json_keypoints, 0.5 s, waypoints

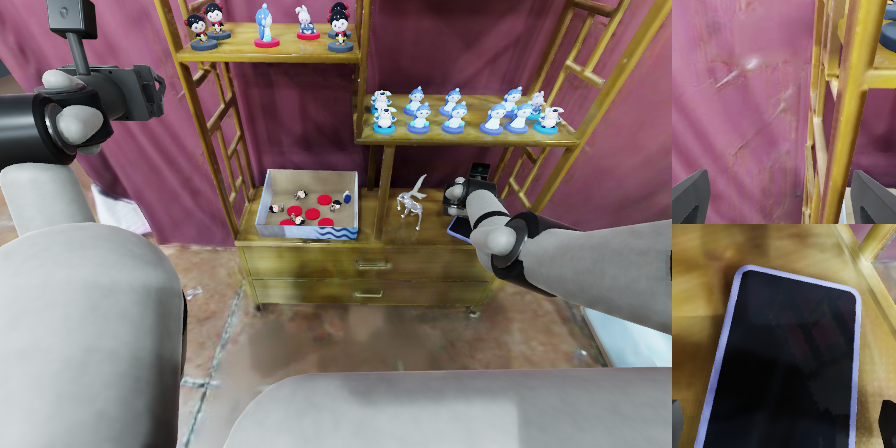R 678 -336 45, 56 -45 -70, -48 -86 17, 89. L 563 360 422, 99 -2 -17, -2 -100 0, 62. Base. Camera 60 63 598, 72 -2 -70, -2 -100 1
{"right": {"points": [610.9, -281.6, 129.2, 703.6, -288.6, 35.8, 651.7, -382.5, 54.9]}, "left": {"points": [444.9, 362.6, 442.4, 562.4, 319.2, 422.0, 563.9, 401.6, 422.0]}, "base": [0.0, 0.0, 0.000]}

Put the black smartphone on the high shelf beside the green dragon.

{"right": {"points": [617.0, -283.0, 121.9, 708.8, -291.9, 27.6, 655.5, -385.4, 48.3]}, "left": {"points": [445.1, 363.3, 440.7, 562.6, 319.2, 420.2, 564.0, 403.5, 420.3]}, "base": [0.0, -0.3, 0.000]}
